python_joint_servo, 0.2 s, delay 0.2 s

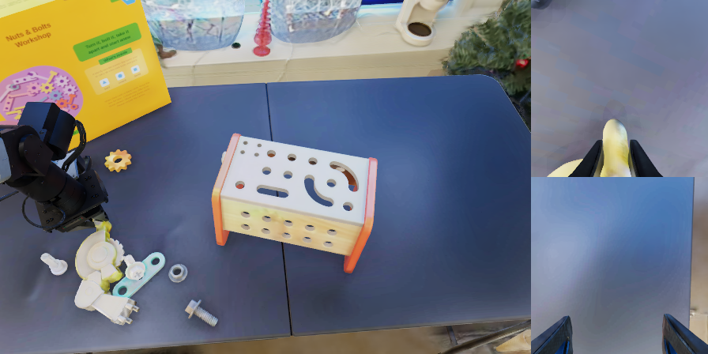R joints -10 79 99 -80 -7 -11, 297 -430 316, 52 4 -85, 6 -100 -1, 59. L joints -9 106 71 -48 6 -32, 350 328 47, 11 -12 -99, 38 -91 16, 17. Camera 15 71 631, 55 -8 -83, -12 -99 1
right.servo_j([-0.172, 1.370, 1.722, -1.393, -0.129, -0.194])
right.gripper.move(0.059)
left.servo_j([-0.155, 1.842, 1.231, -0.832, 0.105, -0.557])
left.gripper.move(0.017)

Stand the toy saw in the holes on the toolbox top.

right.servo_j([-0.078, 1.459, 1.742, -1.265, -0.277, -0.198])
right.gripper.move(0.048)
left.servo_j([-0.157, 1.823, 1.307, -0.927, 0.104, -0.557])
left.gripper.move(0.005)
